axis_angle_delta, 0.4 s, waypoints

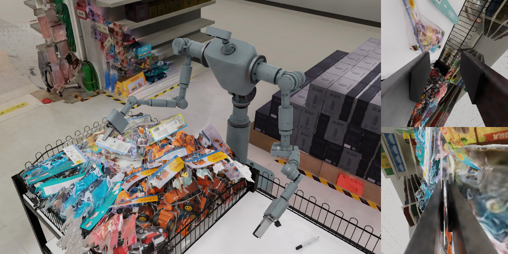R 669 -425 251, 88 14 -46, -47 2 -88, 3. L 644 646 261, 86 -8 -50, 48 43 77, 40. Camera 1531 1061 1458, -61 -56 -56, -67 74 0

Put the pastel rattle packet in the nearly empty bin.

right position: -0.1 -3.3 6.0; rotation: 0.97 -0.22 -0.09 13.6; gripper: 0.0
left position: 0.0 -0.1 -0.4; rotation: -0.86 -0.39 -0.33 0.4
